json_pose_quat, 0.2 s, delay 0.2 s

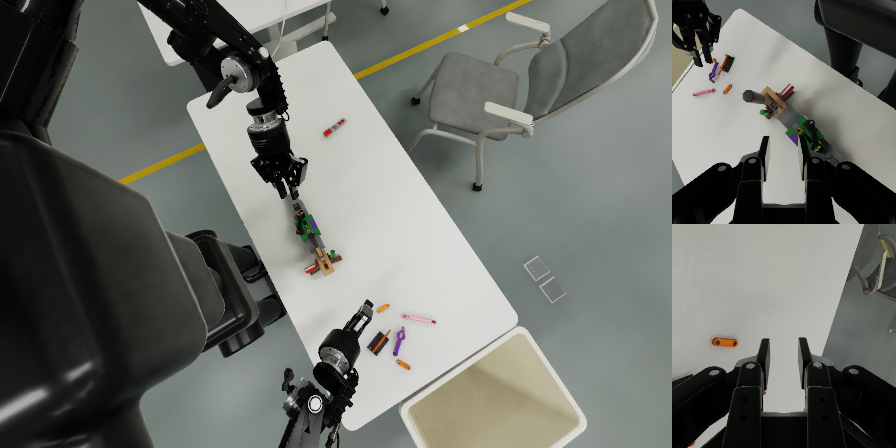R 322 -217 163, 67 27 -69, 63 29 72, 25. L 280 98 259, -12 -60 -79, -68 63 -37, 30. Camera 280 -142 846, 11 21 -97, 89 -46 0
{"right": {"position": [0.322, -0.217, 0.163], "rotation": [0.223, 0.502, 0.772, 0.321], "gripper": 0.025}, "left": {"position": [0.280, 0.098, 0.259], "rotation": [0.170, 0.331, -0.887, 0.273], "gripper": 0.030}}

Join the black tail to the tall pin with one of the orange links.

{"right": {"position": [0.336, -0.227, 0.147], "rotation": [0.227, 0.442, 0.828, 0.261], "gripper": 0.026}, "left": {"position": [0.281, 0.096, 0.321], "rotation": [0.192, 0.282, -0.872, 0.351], "gripper": 0.029}}
